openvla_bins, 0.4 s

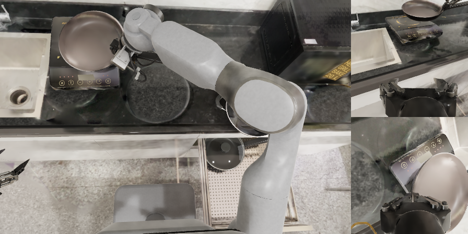R -213 -213 813, -45 0 89, -77 -50 -39, 4. L -511 123 710, 24 -49 84, 94 34 -7, 88. Camera 846, 9 -33 -94

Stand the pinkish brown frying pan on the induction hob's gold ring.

94 114 150 109 114 159 0 128 128 128 128 128 128 255
